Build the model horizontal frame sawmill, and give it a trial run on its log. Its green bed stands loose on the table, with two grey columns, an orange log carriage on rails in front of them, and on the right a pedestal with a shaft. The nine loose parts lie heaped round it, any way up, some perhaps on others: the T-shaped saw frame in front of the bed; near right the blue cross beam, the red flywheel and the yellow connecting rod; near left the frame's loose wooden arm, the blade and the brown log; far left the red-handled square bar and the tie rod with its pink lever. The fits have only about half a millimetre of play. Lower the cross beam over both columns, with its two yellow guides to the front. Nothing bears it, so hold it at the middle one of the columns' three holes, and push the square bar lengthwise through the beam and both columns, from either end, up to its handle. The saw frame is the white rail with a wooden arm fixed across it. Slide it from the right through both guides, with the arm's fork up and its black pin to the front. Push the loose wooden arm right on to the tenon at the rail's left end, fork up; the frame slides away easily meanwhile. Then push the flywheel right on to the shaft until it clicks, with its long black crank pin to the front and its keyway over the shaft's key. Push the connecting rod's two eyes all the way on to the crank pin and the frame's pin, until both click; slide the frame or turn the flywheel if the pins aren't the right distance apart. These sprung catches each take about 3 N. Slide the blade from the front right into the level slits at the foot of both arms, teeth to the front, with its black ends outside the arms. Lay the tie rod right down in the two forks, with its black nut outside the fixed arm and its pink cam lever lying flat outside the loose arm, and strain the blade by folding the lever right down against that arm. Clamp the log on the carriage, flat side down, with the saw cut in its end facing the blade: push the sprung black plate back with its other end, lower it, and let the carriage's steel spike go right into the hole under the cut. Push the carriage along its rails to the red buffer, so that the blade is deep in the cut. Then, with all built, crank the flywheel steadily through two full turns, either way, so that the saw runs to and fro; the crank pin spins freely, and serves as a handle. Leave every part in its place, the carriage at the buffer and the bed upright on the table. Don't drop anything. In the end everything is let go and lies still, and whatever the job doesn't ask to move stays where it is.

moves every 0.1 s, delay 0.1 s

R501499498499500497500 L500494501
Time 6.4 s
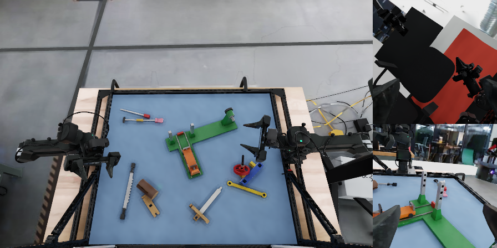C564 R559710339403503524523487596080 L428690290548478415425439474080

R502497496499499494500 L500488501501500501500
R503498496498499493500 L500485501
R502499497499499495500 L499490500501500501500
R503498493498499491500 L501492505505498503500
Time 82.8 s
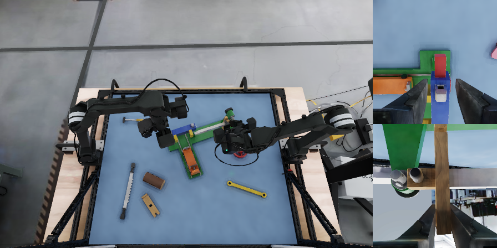C564 R547723362469550581406497466012 L478717345500600500468500595026

R498502504500500498490
R499501503
hold
hold
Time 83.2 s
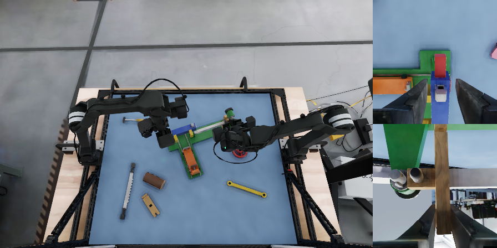C564 R546724363470551581406499466012 L478717345500600500468500595026

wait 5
L501501498500498500500
L501501496500497500500
L502502494500495500500
L503504492500494501500
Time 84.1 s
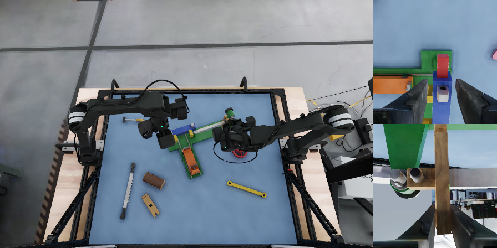C564 R546724363470551581406499466012 L478717344500600500466500594026

L504504490499492501500
L504504488500491501500
L504504486500490501500
L505505484500488502500
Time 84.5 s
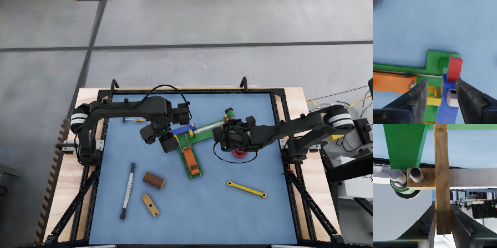C564 R546724363470551581406499466012 L480719339499600500456500590026

L505506483500487502500
L505506482501486502500
L504506480501486502500
L504507478501485502500
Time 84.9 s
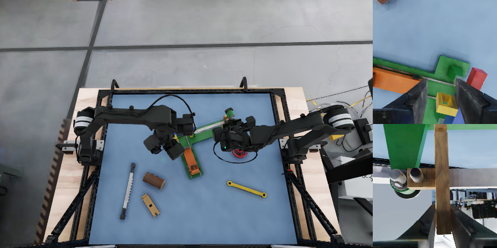C564 R546724363470551581406499466012 L482721331496600500438497578026

L503508477501484502500
L503508476502483501500
L502508475502482501500
L502508474502482502500
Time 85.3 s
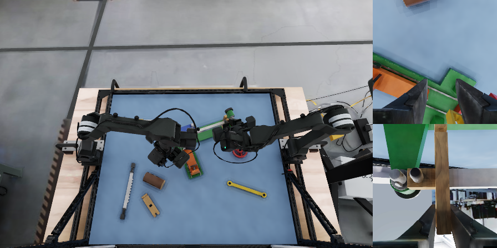C564 R546724363470551581406499466012 L483724323493600502424494564026

L501509473503482502500
L500510473503481501500
L499509472503481501500
L498510472503481501500
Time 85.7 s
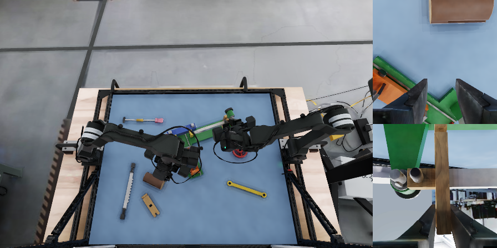C564 R546724363471551581406499466012 L483728312490599505410489542026

L496510472504481501500
L495510471504481500500
L495509471504481500500
L494510473504481500500
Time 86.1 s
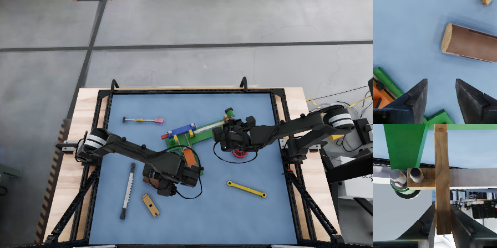C564 R546724363471551581406499466012 L482732300488599508402487517026

L493511473505481500500
L491510474505482499500
L491510474505483499500
L491510476504483499500
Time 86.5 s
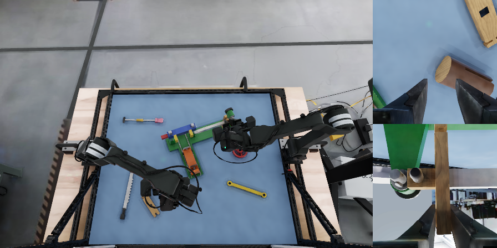C564 R546724363471551581406499466012 L478736288486598512402488487026

L491509477504483499500
L490509478504485498500
L491509479504485498500
L490508481504486498500
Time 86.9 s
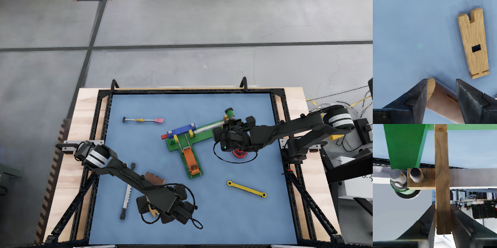C564 R546724363471551581406499466012 L474740279485598516406491466026

L490508482504487498500
L491507483504488498500
L492507486504489498500
L493506488503491498500
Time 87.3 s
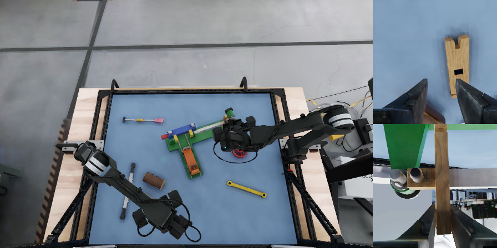C564 R546724363471551581406499466012 L471743272486597519413497450026

L493505490503492499500
L494504491502493499500
L496503493502495499500
L497503496501496499500
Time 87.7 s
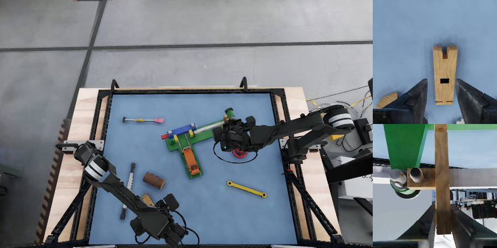C564 R546724363471551581406499466012 L469744268486597521418500442026

L498502497
hold
hold
hold
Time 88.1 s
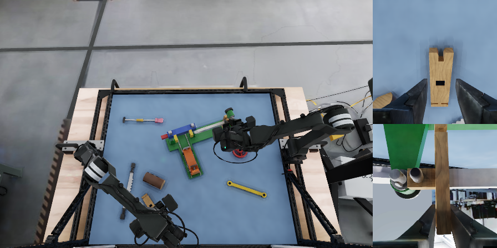C564 R546724363471551581406499466012 L468745268485597521419501441026

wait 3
L499504501500500500514
L498508502500499500514
L498508501500500500509
L499507501
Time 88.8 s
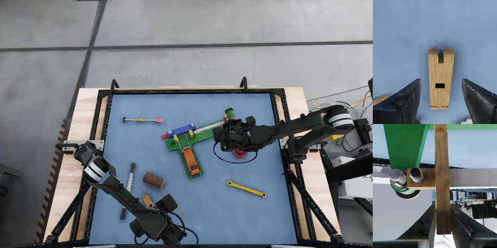C564 R546724363470551581406499466012 L468747268485597521420501440040

L499506502
L498506502
L498506501
L499505501
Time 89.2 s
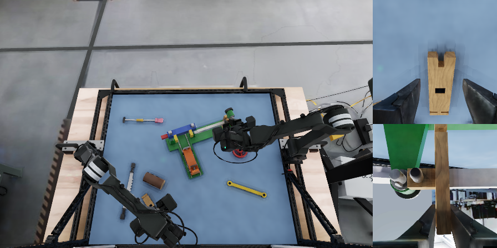C564 R546724363470551581406499466012 L467750269485597521420501440040

L500503501
L500503501
L499503501
L498504501
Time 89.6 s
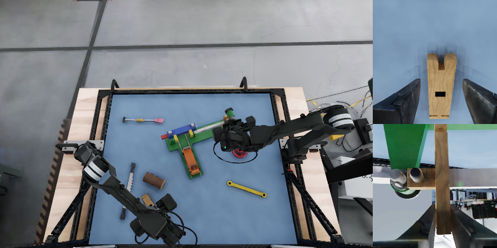C564 R546724363470551581406499466012 L467751269486597521420501440040

L499504501
L499503501
L499502501
L499503501
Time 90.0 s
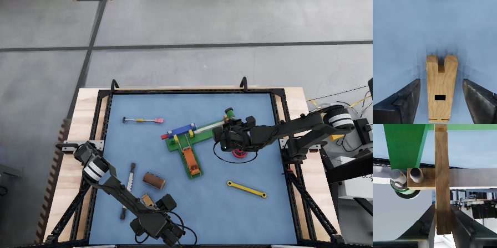C564 R546724363470551581406499466012 L466753269485597521420501440040

L500502501
hold
L499502500
L499502500
